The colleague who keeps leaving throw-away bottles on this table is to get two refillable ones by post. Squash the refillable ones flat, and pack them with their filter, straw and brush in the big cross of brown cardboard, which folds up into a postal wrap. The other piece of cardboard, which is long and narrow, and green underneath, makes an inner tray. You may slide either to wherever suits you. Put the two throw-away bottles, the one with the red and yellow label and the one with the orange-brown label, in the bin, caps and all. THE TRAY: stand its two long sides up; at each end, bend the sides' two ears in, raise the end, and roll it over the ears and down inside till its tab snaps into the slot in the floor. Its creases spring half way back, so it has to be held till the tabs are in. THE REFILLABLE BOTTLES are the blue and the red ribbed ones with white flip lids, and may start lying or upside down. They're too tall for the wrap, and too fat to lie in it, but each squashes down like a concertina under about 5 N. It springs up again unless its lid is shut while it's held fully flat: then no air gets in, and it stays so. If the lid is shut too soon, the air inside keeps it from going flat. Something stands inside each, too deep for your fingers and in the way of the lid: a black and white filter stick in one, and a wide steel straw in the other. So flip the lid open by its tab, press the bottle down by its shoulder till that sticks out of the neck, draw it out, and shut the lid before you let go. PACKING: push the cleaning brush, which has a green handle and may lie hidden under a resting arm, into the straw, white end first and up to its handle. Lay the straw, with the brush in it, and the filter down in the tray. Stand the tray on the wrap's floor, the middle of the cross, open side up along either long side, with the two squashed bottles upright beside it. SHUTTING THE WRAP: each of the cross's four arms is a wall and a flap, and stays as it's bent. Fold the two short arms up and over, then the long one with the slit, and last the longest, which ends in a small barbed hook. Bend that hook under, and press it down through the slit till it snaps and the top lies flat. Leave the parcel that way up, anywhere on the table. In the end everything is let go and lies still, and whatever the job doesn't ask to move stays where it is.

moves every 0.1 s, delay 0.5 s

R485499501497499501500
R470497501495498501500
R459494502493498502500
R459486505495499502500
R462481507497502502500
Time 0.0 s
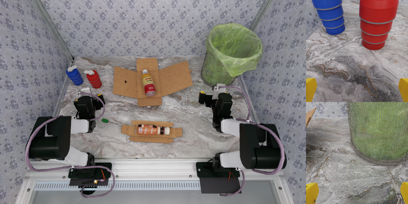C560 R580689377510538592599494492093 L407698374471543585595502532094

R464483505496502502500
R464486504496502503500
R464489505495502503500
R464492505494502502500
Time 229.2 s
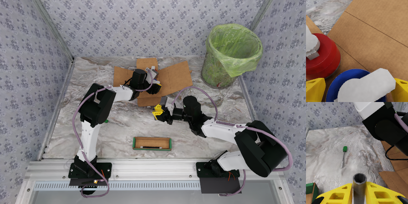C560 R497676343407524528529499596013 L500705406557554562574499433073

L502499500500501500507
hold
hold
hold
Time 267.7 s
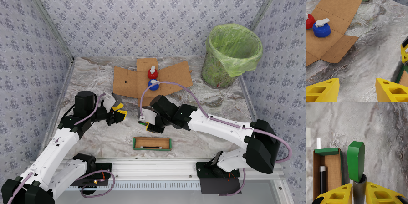C560 R490683326447584514513492599013 L461672341571553547561488422041

R509514485495500481490 L479505505497488509500
R508512487496501484490 L487502504499493505500
R505509489497501486490 L492500504500496503500
R505508490497501488490 L495498505501497502500
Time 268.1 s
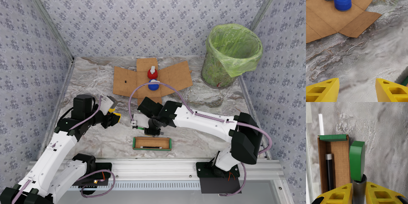C560 R490688321468595507507495600013 L451678341551568553576494435041

R505507491497501489490 L497497505501498502500
R504507491497502489490 L498497505
R504507491498501489490 L499497505
R504506492498501490490 L500499503
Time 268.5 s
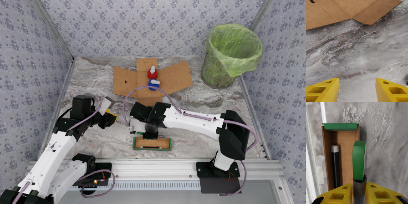C560 R491692318481598504504497600013 L446679340542573554581497442041

R505504494498501492490 L500500503
R505502496498502494490 L501500502
R504501497498502495490 L501501502
R504500497498502495490
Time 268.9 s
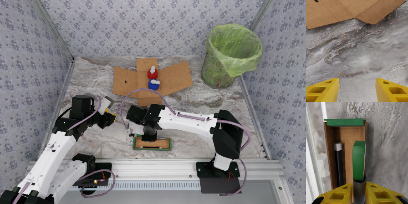C560 R490694316488599503504497600013 L445679341540573556582498443041

R504500497498501495490
R504501497498501495490
R504501497499501496490
R504501498
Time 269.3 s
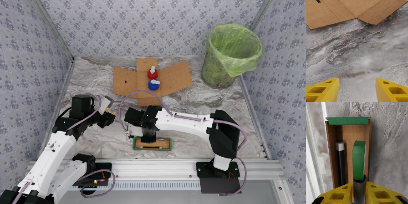C560 R491695315490599503504498600013 L445679341539573556583499444041

R502500499
hold
hold
hold
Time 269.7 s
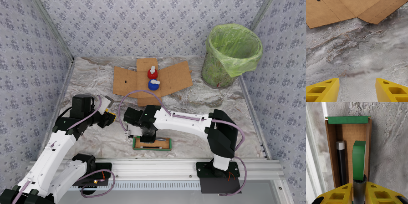C560 R491695315494600501505499600013 L445679341539574555583499444041

hold
hold
hold
hold
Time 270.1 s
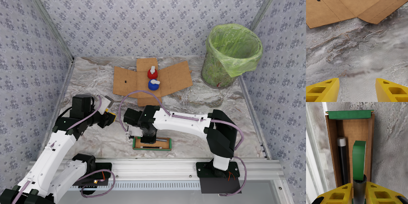C560 R492695314495600501505499600013 L445679341539574555583499444041

hold
R498509499500498501490
R498516498
R498517498500497501490
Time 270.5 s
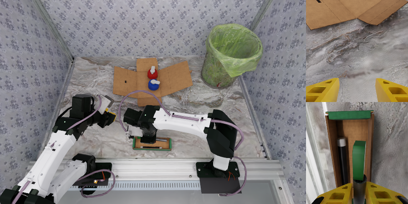C560 R492695314495600501505499600013 L445679342539573556583499444041

R499521498500497500490
R500521498
R501521498
R501517498
R501515499
R501515499
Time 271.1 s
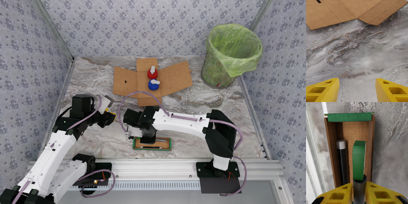C560 R491697314495600501505499600013 L445679342539573556583499444041

R502517498
R502518498
R502516498
R502513499
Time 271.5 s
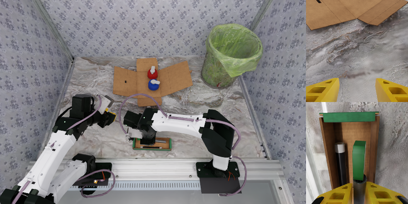C560 R491701314495600501505499600013 L445679342539573556583499444041

R502510499
R502509498500498500514
R503509498500498500511
R503509498500498500508
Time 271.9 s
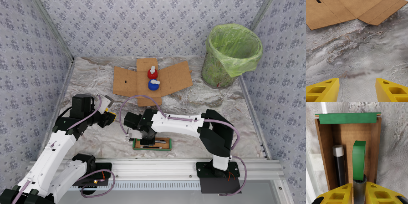C560 R491703314495600501505499600013 L445679342539573556583499444041

R503507498
R501503499
hold
hold
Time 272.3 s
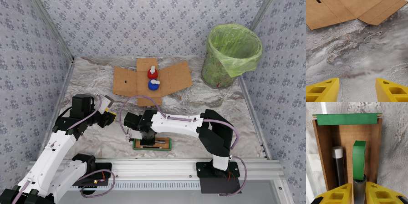C560 R491704314494600502505499600024 L445679342539573556583499444041

hold
hold
hold
hold
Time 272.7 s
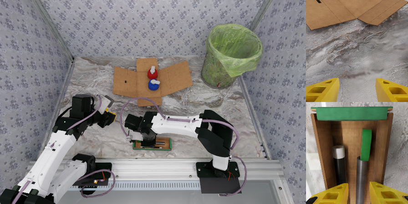C560 R492706313495600501503499600023 L445679342539573556583499444041

hold
hold
hold
hold
